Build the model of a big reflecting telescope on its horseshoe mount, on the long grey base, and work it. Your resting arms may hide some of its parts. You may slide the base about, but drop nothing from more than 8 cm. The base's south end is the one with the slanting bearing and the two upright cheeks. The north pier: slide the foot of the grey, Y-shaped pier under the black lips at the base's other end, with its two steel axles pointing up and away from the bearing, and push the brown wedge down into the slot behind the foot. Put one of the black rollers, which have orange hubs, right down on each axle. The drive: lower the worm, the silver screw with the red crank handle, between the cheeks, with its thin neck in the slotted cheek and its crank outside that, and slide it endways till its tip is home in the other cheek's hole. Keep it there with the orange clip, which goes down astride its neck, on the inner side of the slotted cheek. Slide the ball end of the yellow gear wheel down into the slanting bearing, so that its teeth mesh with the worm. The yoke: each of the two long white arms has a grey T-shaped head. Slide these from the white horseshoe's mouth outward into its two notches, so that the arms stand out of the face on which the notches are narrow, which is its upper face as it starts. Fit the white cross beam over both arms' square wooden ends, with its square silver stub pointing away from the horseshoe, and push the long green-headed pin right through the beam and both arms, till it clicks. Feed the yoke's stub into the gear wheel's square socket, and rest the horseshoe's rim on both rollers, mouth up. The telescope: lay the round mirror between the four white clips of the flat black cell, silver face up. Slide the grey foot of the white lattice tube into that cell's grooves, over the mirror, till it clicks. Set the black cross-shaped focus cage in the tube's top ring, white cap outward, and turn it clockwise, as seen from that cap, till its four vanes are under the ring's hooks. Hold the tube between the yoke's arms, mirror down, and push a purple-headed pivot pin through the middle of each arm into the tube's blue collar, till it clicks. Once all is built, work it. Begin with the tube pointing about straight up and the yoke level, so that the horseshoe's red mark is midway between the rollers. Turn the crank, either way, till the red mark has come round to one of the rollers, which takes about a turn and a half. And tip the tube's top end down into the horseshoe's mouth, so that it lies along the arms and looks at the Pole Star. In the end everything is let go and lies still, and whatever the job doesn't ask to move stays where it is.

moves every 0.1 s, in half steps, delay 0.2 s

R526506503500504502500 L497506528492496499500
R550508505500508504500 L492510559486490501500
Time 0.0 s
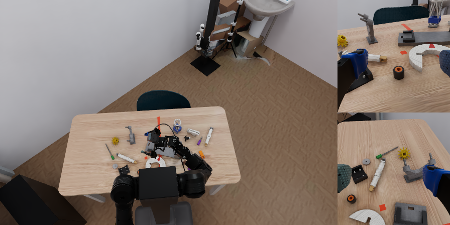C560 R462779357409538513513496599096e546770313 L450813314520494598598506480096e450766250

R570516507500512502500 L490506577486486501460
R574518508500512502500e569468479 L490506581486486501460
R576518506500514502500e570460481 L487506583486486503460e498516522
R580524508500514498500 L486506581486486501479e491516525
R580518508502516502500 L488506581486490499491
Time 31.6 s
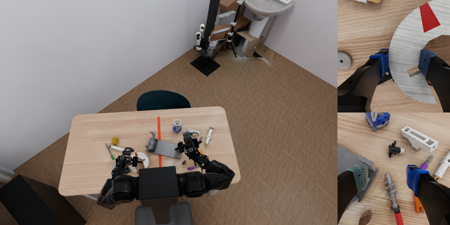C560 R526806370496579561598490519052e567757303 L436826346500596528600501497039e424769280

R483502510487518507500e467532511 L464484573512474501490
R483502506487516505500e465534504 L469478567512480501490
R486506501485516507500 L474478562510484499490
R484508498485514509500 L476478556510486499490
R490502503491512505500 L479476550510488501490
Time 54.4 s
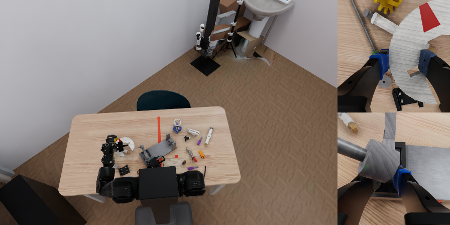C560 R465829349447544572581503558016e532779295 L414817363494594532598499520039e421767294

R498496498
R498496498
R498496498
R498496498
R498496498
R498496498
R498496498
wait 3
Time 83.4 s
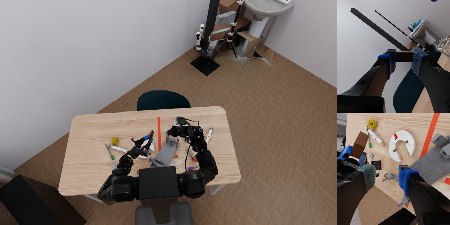C560 R502775366431570519572564528032e553767311 L472777366567479571555579472022e422768283

R568530465518494482500 L503516474474494503490
R568532463518494482500 L503516474472492503490
R562530462514494483500 L502514476474492501490
R562532460514496481500 L502514478474492501490
R564532460518496480500 L502516478472490503490
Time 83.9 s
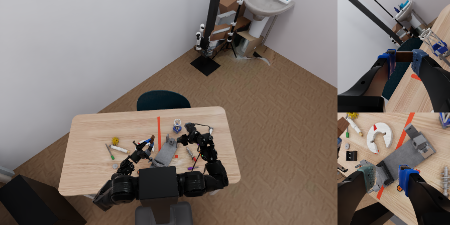C560 R518780360439575528577547542032e562764297 L474780360563498578555572458022e419766277

R556532464514496483500 L502512480476492502490
R554536459512496485500 L502512478474492501490
R557536458516496484500 L502516480470490503490
R546532461511498487500 L504510482476492502490e508500481
R536530461507500493500 L502512480474490501490e510504481
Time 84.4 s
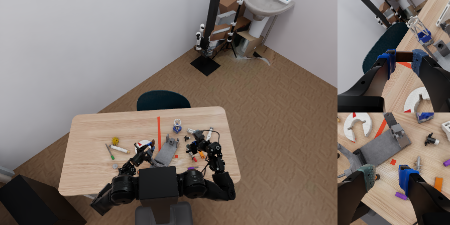C560 R533785353450577539581526553032e565761282 L475784356556518581557561446022e419764273

R536526465511502493500 L502516478468486501490
R521520476504502496500 L509518473464488500490
R504512484 L509518475464486500490
R499504494 L509518475464486500490
R498504496e513484495 L509518473464486500490
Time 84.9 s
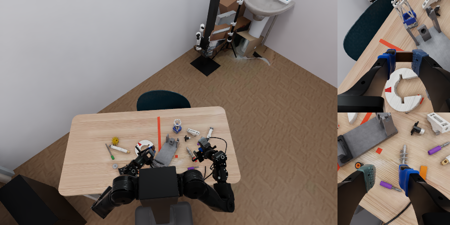C560 R540789347454577544582518554032e563760272 L475788351547543577561547437022e421765270

R498502498e515482495 L509520473464486500490
R498504496 L511522473464488500490
R498504496 L513524473464486500490
R498504498 L513524475466486501490
L515530473466484501490
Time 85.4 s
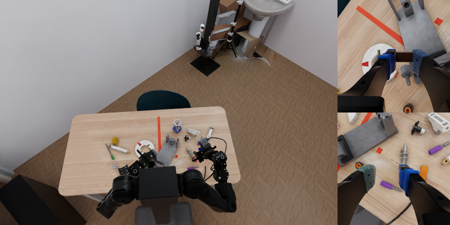C560 R540789347454577544582519554032e565759272 L476795343536568564568527432022e426769270

Re512484497 L513538473466482501490
Re514480497 L513552469468480499490
R499504494 L511564467468478501490
R499504494 L509546475478484500490
R498502496 L506546483486486497490
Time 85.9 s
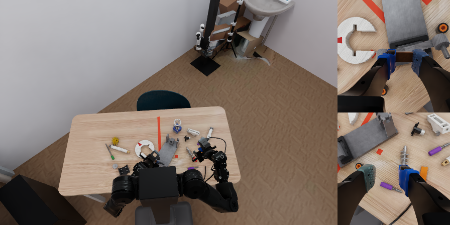C560 R540789347453577544582519554032e566757272 L479805337527584548578510438022e433772271

L501550488490484495490
L498556482488486497490
Re510486499 L500546484490488497490
Re512482499 L497534490494490497490e518500484
R500504498 L497528494496490498490e516500486
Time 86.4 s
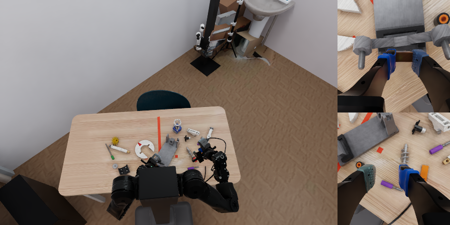C560 R540789347453576544582519554032e567756272 L480815334525587543584503445022e437773268

L499524494498492496490
L499524494498494496490
L494522495496494498490
L494520497496494498490
L496518498498492498490
